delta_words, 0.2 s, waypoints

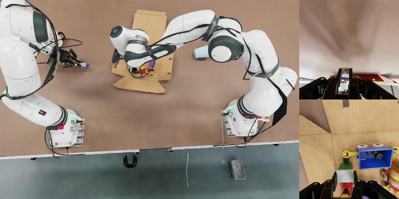R -93 1070 547, 20 98 -4, 17 1 98, 37. L -470 1090 598, 77 61 -16, 21 0 98, 19. Camera 1139, -1 95 31, 100 1 0

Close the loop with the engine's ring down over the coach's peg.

R left 2 up 1 away 2 ccw 4 close 37 L right 0 close 1
